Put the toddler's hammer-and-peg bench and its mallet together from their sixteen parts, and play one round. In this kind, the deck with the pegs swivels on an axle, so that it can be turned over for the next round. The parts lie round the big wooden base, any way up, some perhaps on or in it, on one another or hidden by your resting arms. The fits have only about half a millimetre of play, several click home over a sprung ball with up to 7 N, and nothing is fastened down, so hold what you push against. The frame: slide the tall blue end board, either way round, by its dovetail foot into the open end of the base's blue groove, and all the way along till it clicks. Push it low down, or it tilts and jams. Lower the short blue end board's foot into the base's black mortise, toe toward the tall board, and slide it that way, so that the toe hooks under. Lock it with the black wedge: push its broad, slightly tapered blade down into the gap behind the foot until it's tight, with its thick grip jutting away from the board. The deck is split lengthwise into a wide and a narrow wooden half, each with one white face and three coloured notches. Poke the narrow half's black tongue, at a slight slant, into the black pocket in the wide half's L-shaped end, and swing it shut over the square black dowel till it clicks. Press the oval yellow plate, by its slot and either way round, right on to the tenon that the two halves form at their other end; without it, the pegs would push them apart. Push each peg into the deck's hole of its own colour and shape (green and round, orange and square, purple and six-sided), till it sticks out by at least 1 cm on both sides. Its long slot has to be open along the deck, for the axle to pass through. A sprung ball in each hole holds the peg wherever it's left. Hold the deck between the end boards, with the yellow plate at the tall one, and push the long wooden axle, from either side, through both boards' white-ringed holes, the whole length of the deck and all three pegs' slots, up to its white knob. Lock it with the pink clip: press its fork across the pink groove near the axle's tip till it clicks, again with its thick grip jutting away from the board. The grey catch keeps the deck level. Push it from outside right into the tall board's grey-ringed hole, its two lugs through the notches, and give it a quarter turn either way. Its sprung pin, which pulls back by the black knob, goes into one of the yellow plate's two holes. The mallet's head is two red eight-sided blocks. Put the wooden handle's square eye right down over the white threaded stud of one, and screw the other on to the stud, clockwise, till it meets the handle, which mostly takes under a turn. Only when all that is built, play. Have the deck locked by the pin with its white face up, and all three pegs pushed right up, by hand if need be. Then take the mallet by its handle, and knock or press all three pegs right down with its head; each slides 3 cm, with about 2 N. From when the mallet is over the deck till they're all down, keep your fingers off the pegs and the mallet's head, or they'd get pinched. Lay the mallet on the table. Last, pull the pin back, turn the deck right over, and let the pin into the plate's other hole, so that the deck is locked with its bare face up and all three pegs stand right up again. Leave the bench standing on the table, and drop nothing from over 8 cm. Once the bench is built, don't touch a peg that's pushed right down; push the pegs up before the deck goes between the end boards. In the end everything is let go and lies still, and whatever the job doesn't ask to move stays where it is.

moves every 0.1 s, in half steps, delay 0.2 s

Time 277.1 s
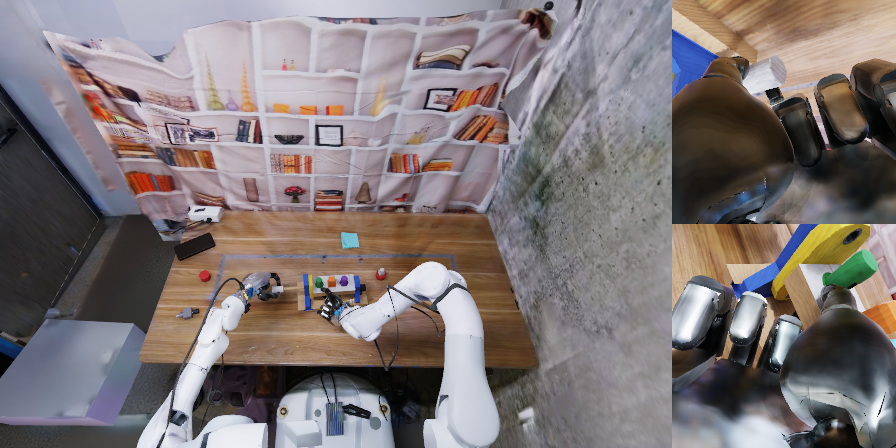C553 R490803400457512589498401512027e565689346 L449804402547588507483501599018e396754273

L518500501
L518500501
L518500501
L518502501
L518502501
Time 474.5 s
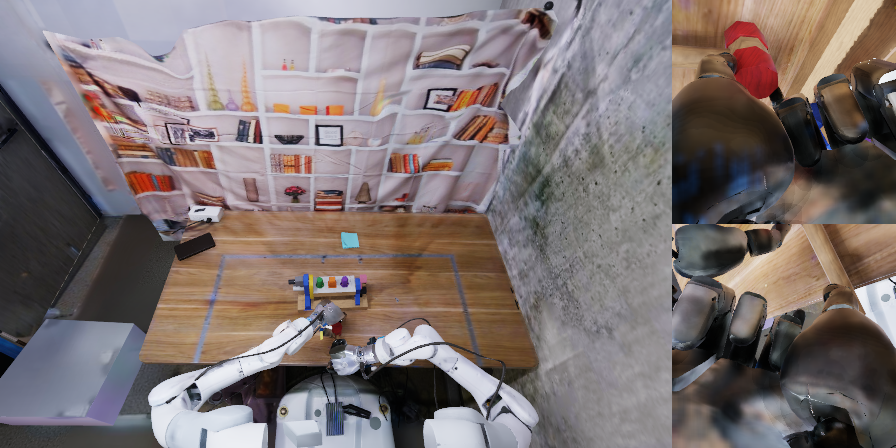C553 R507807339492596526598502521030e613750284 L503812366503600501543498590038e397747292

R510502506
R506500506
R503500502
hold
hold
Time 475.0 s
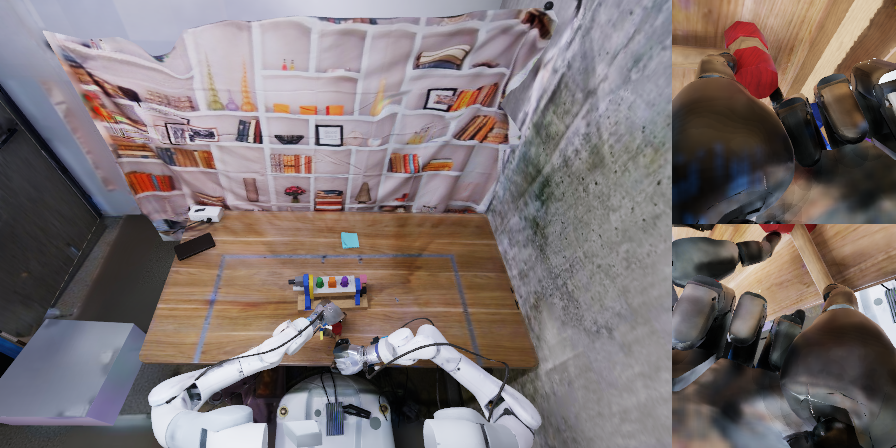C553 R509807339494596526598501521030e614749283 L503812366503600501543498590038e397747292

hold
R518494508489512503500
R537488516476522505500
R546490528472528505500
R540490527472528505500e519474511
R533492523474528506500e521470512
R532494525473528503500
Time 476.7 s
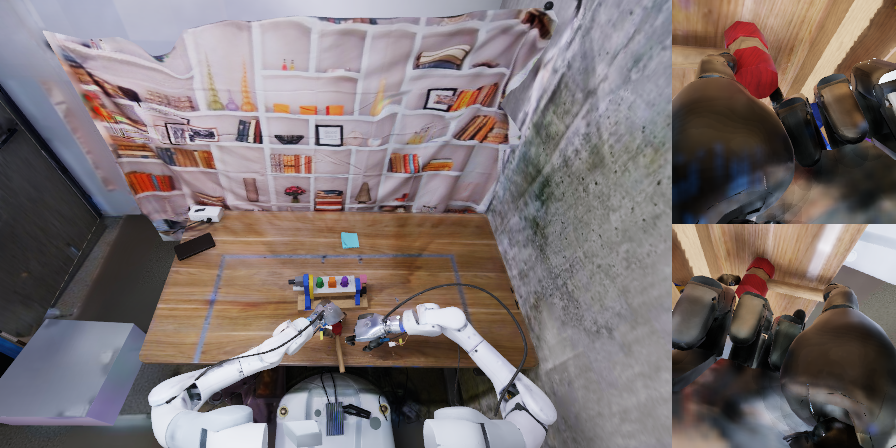C553 R523799347473590465589509455030e620740285 L503812366503600501543498590038e396747292

R511498509470524504500 L499482502
R509500505469524506500 L497474505
R506500506469524506500 L498464508502502501490
R507500504469522506500 L497462510
R505500503469522506500 L499456511
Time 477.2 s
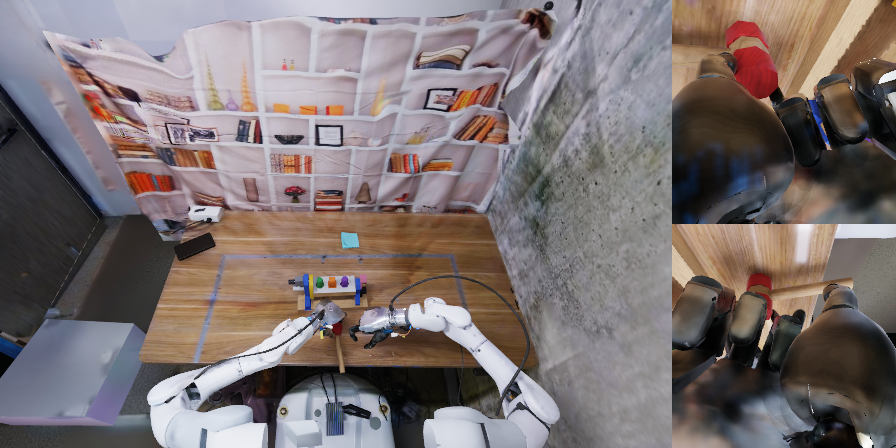C553 R524796349458576450576499436030e621739285 L503808366503600500544499590038e396746293

R505500503467522507500 L499452511501502498490
R503502502467520507500 L499450511501504498490
R503502502467518507500 L497448514
R498498503465518506500 L499446511
R497498505465518506500 L499446511504502500490
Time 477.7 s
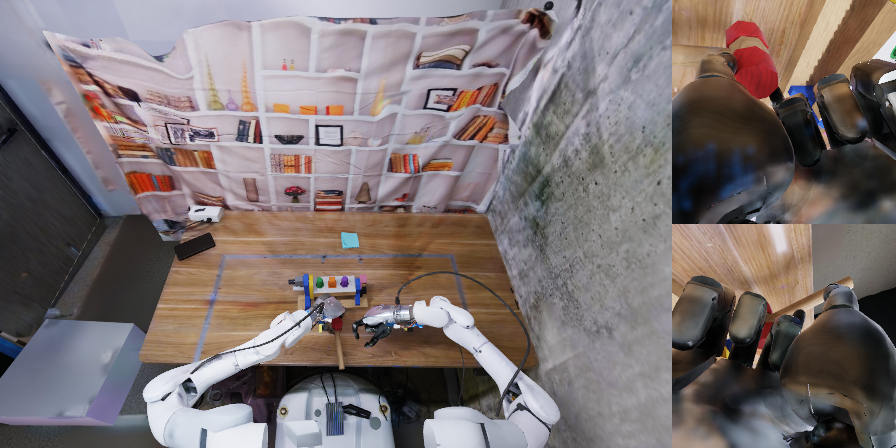C553 R525795349444556439564483425030e621740285 L502799367503600499546500589038e394743296

R495496504465516506500 L497448510504504500490
R496498503465514506500 L497450510
R495496504464512503500 L497452510
R495496504462512502500 L499454511503502499490
R493494505463514500500 L497458510
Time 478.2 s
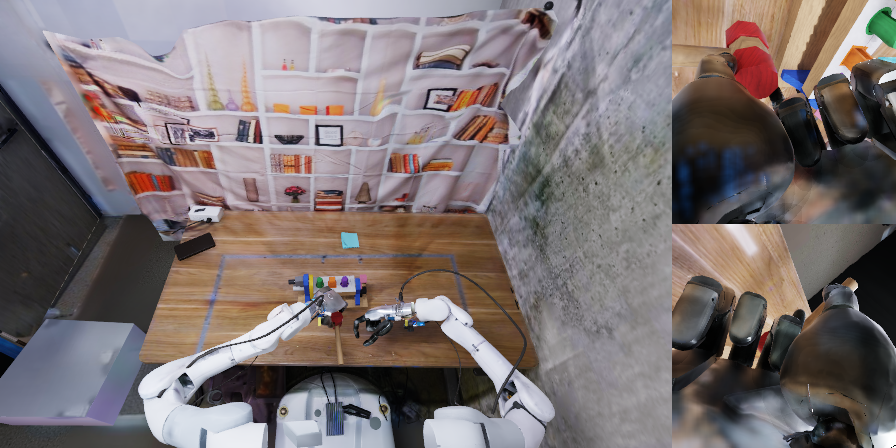C553 R524794350433533433555462426030e619741286 L502788367503600500548499588038e393739298

R494496503464516498500 L497462510
R492496502467518498500 L498470508502502501490e501498503
R491496500468520496500 L498476508
R491494500470522497500 L499484506
R494496499471524495500 L500492504
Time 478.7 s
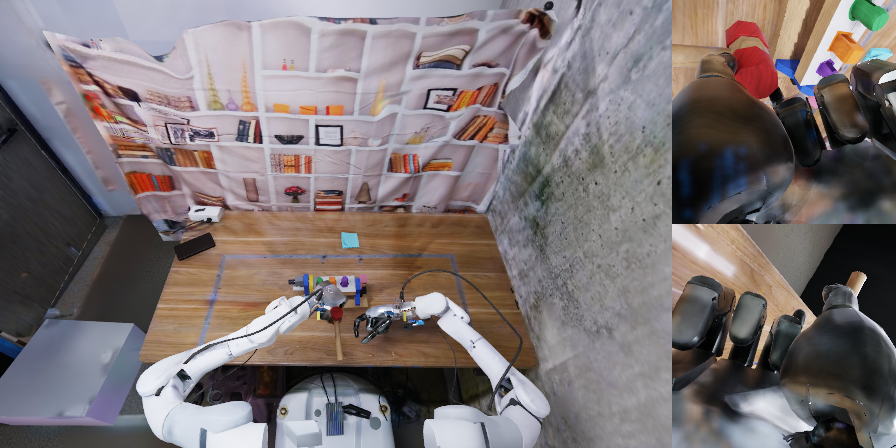C553 R523792351423512437544439434030e618742287 L502780368502600500549499587038e393737300

R492496498472526496500 L501494503
R492496498472528496500 L501494503
R493498496474528497500 L499496502
R493498496474528497500 L499496502
R493498496474530497500
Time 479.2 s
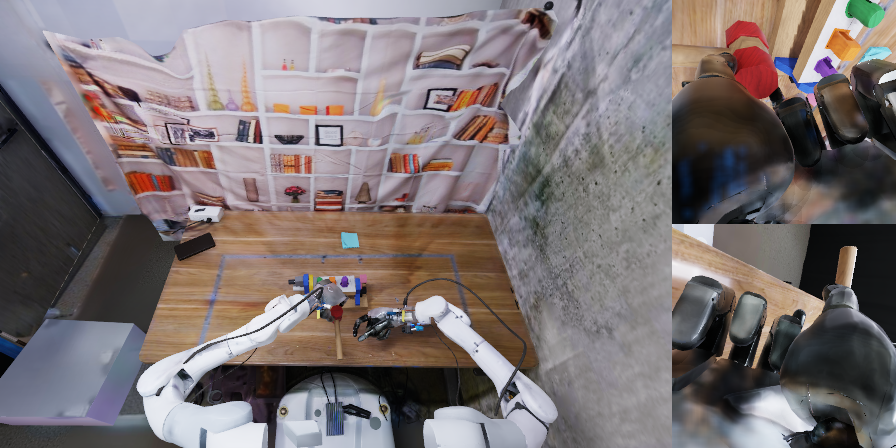C553 R521791351410501456527423443030e620740284 L502780368502600500549499587038e393737300

R493496496476530498500
R493496496476530498500
R493498496476530498500
R490496497478530499500
R490496497479530500500
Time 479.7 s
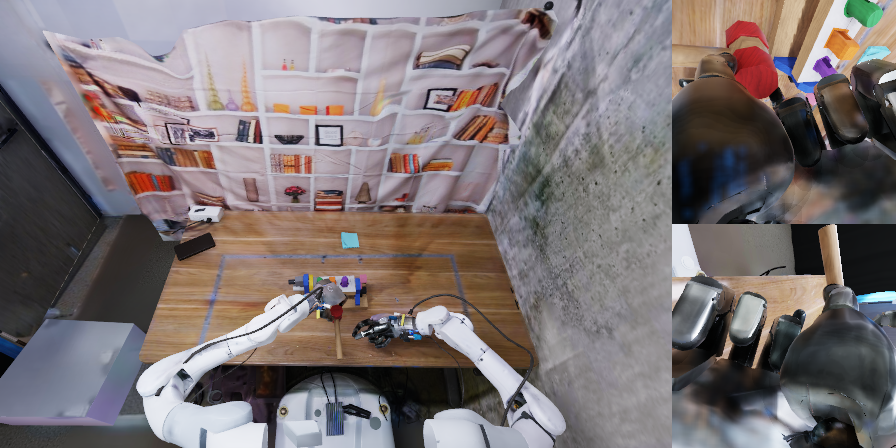C553 R519790352402495483513411457030e622740278 L502779368502600500549498587038e393737300

R493498496488518500500
R497500496497506501500
hold
hold
R494496499490512501500
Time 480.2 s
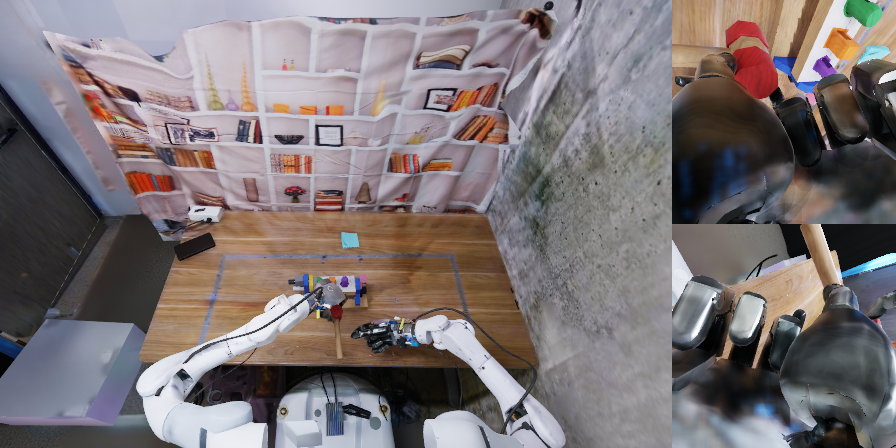C553 R518789351400493497507407464030e620744273 L502779369503600501549498587038e393737300

R491494500481526501500
R489496499478532502500
R491494500479532504500
R491494500479532504500e484522463
R493496501477532503500e493508467
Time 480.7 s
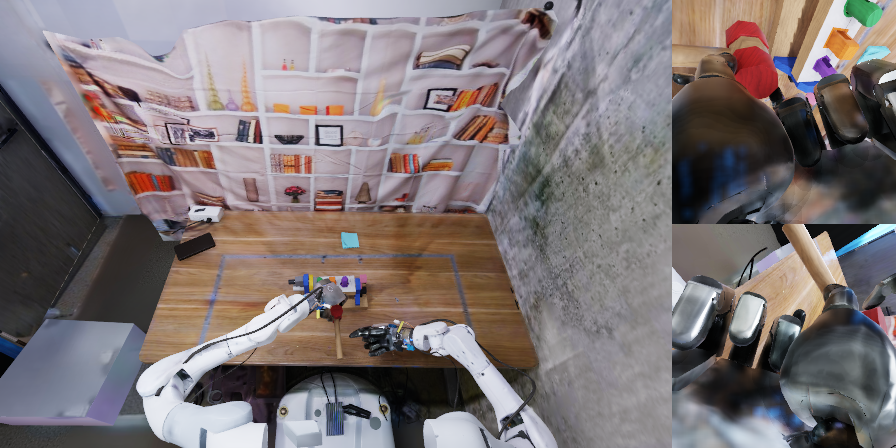C553 R515788351402493518503403477030e617749267 L502779369503600501549498587038e393737300

R494500499478532502500
R492502498479532504500
R495500497489520503500
R497502496496506500500
hold
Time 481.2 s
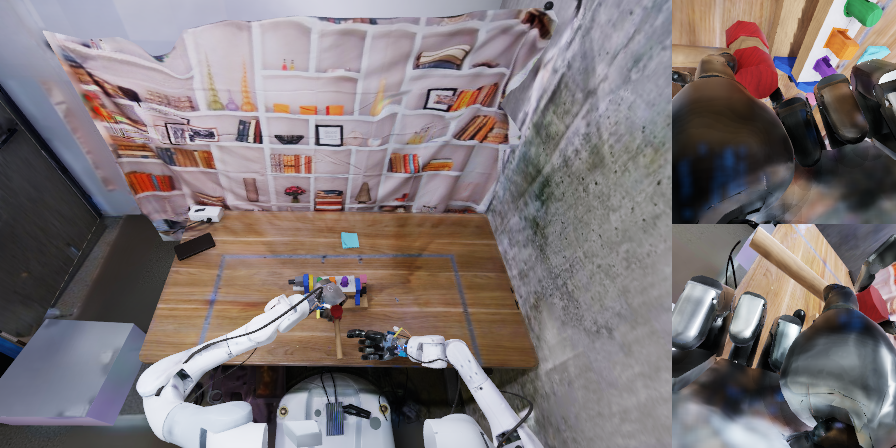C553 R513787351410495543502400493030e614753260 L502779369503600501549498587038e393737300

hold
hold
hold
R484502507502498501500
R472504514
R468500516503498504500
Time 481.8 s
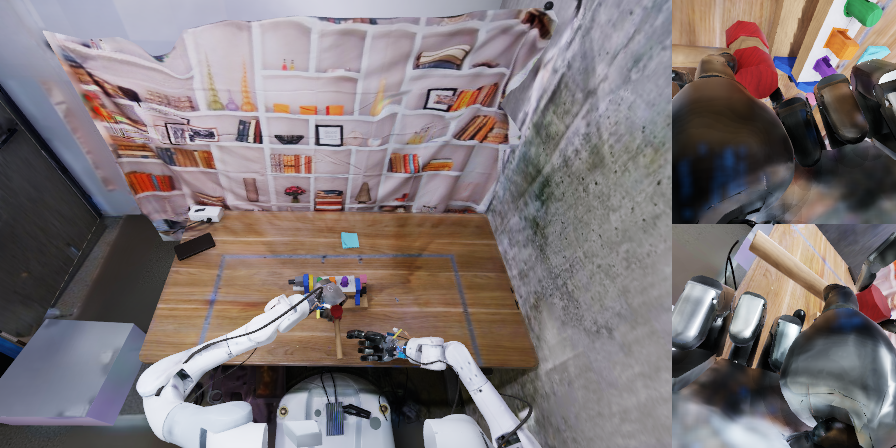C553 R513787352410495543502400493030e613753260 L502779369503600501549498587038e393737300

R472498514
R478498511
R480498507
R485498506
R487496507
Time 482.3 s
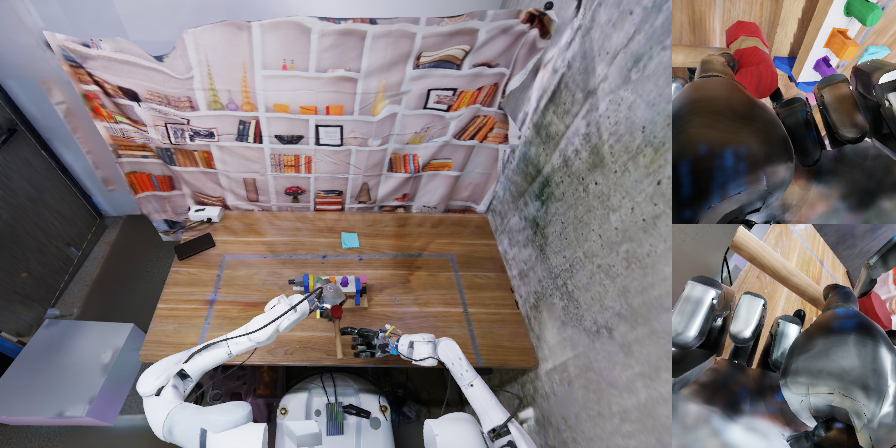C553 R507788354410494542503400492030e610756264 L502779369503600501549498587038e393737300

R486498508
R484498507
R485498506
R492498502499500502469
R497498501499500502469
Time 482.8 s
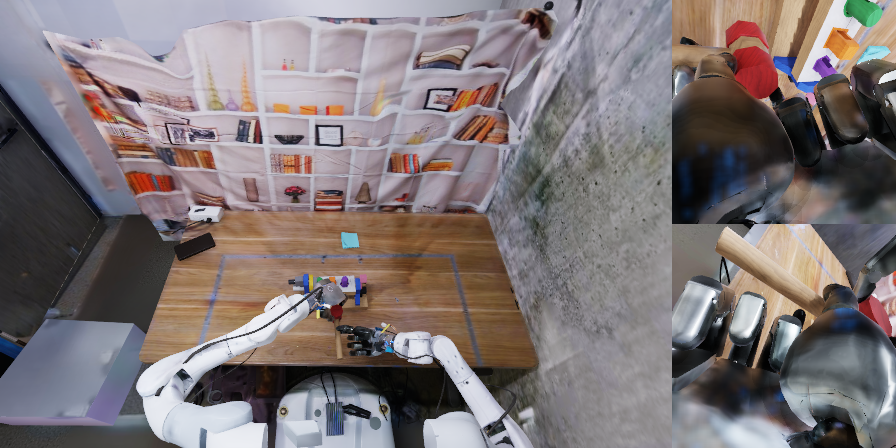C553 R504787356410494542503400492030e609757267 L502779369503600501549498587038e393737300

R499498502500500500486
R499498502500500500486
R499498502500500500486
hold
hold
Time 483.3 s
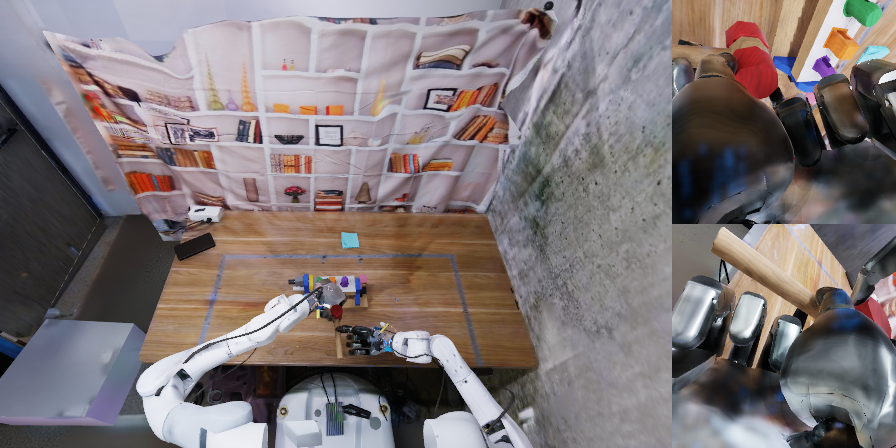C553 R503787356409494542503400492016e608758267 L502779369503600501549498587038e393737300

hold
hold
L500500500500500500520
L500500500500500500520
L500500500500500500518
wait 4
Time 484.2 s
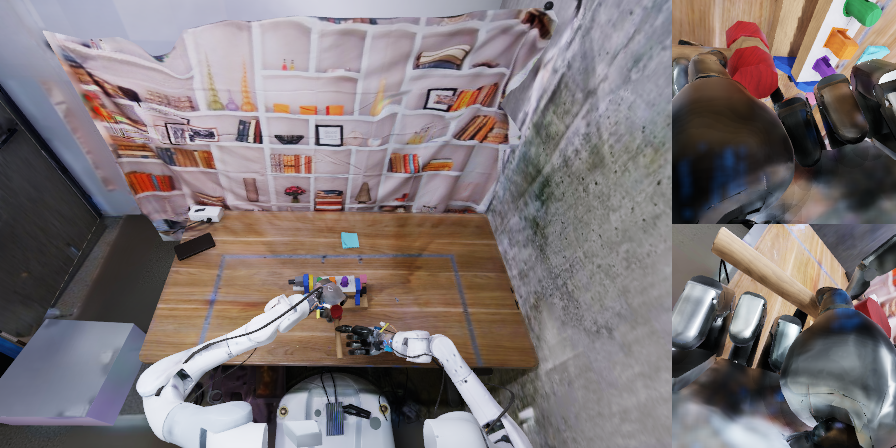C553 R503787356410493542503400492016e608758267 L502779369503600501549498587053e393737300

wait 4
L500484500
L500468500
L498458503
L498456503
L498456503
L498456503
L473470519494496494477
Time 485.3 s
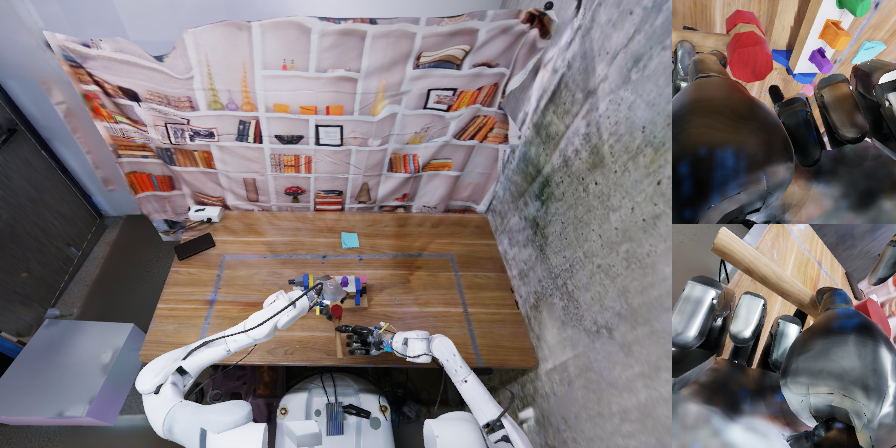C553 R503787356410493542503400492016e608758267 L502771368502600500550499587053e392734301

L449484533487492490477
L425494552484486491490
L426498550484484489500
L427500549484484487500
L430502543486486488500
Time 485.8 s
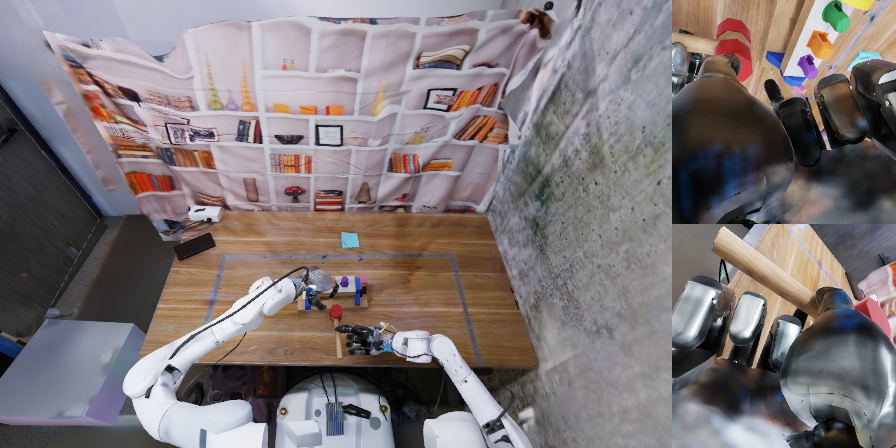C553 R503787356410493542503400492016e608758267 L492767374511599489545505589030e388729299

L430506543487484486500e489498475
L430510543486482483500e491504475
L438512537487484486500
R491482520500496504490 L439514535490486485500
R484462541498490508490 L442514534489486482500
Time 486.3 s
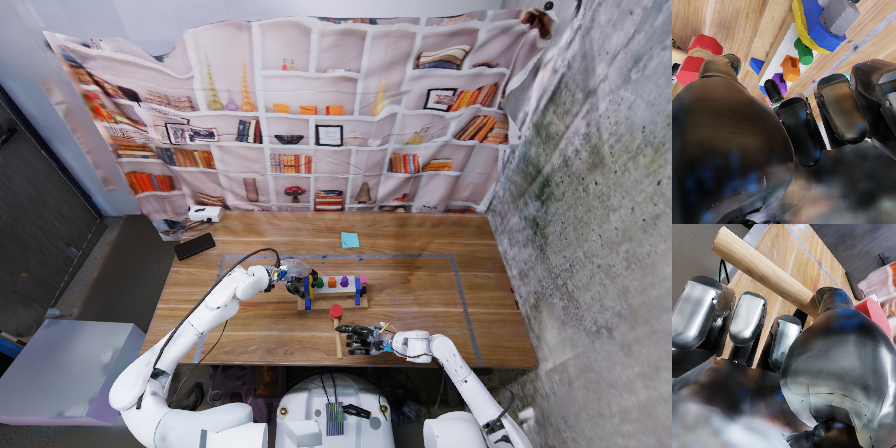C553 R503787356410493542503400492016e608758270 L477768383526594479535511593030e384727293

R482450556498490508490 L438520534488484484500
R481452563498492503490 L441522531491482483500
R478456563497494501490 L443522532492482482500
R478458561497494501490e499468591 L445524529494484483500e504522484
R476466567497498496490e500460590 L445526529494482483500e506526485
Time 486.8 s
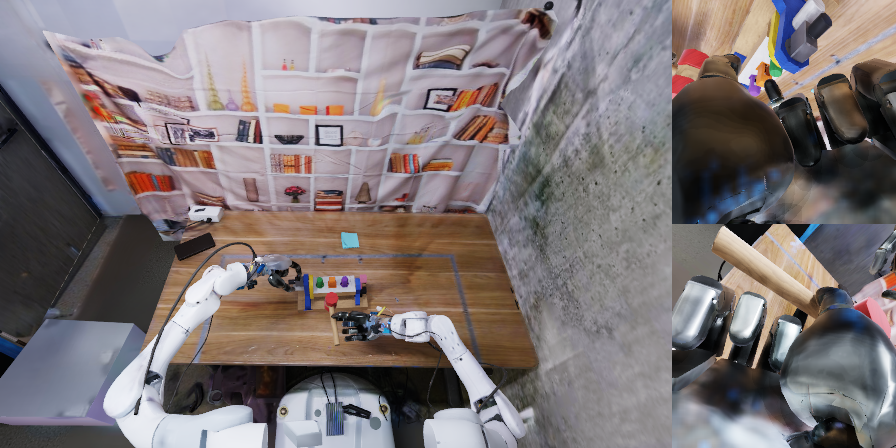C553 R498777367407490536509400497016e606756285 L464771391544587477525513596030e383727290

R476478571496502491490 L448526528495482481500
R476482567496504491490 L449528526495482484500
R472490567495508493490 L449530526496482482500
R474500563496514491490e491466557 L454528525496482482500
R475504553496514491490e500462550 L459528521497484485500
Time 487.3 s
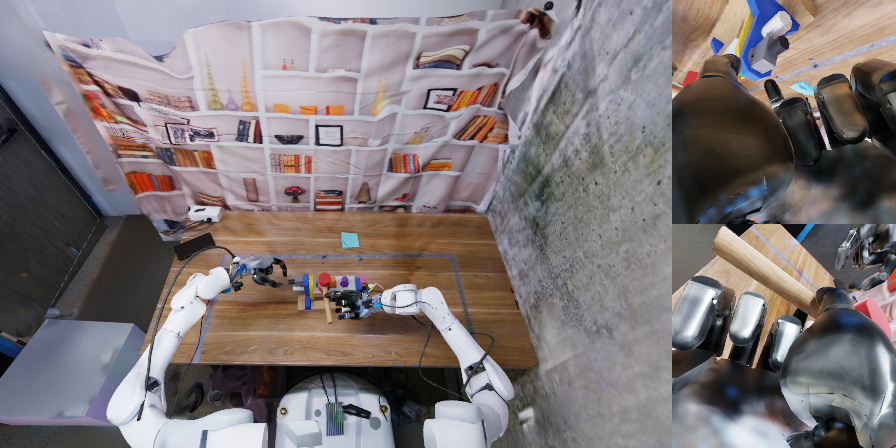C553 R493772383408496539505400501016e603750303 L453775398560578481513513598030e384732287

R485506535498508492490 L470520513499488490500
R491510516 L473518512498490492500
R496512507e512480511 L477514512499490493500
R498512503e517474510 L480514512499490493500
R503512502 L482512508499492493500
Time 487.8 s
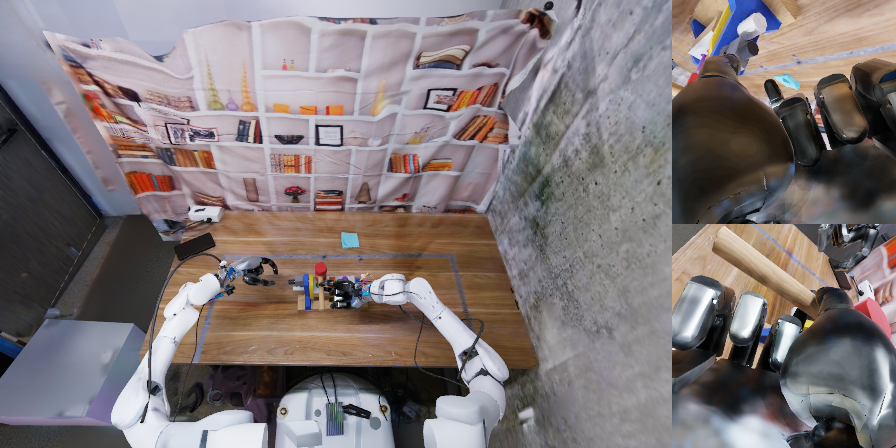C553 R489774390411500545501400504016e602745311 L445780402569572487504514599030e386735286

R500508500 L484512507499494493500
R501508503 L485510506500494496500
R501508503501502498490e512482507 L487508507500494496500
R499506502e514478508 L487508507500494496500
R501506498 L488508505
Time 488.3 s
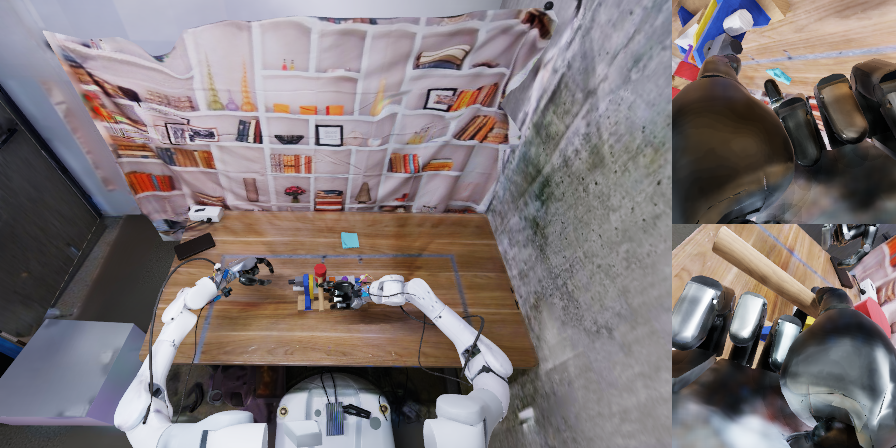C553 R489776391411501546501400504016e603742312 L442782404573568491499513599030e386737285

L495506502
hold
hold
hold
hold
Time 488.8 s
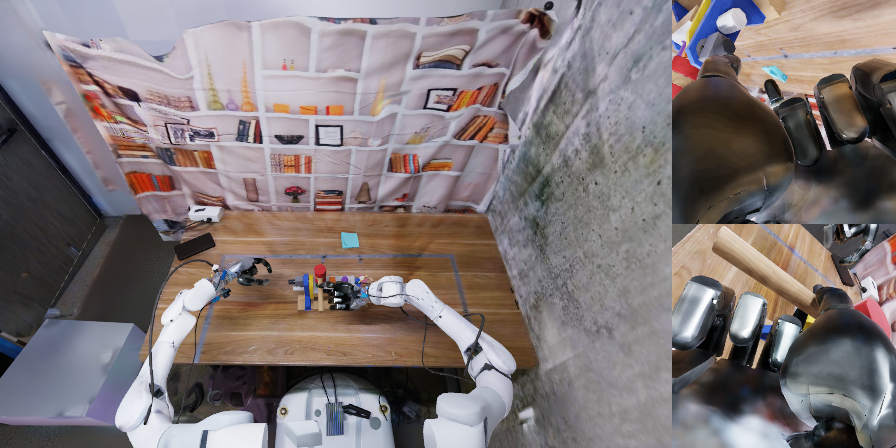C553 R489777391411502546500400503016e605740313 L440783404574567493498513599030e387738285

hold
R502510501
R502520501
R501530498
R500532496
R498530495e504498497
R498530495e504498497
R501524494
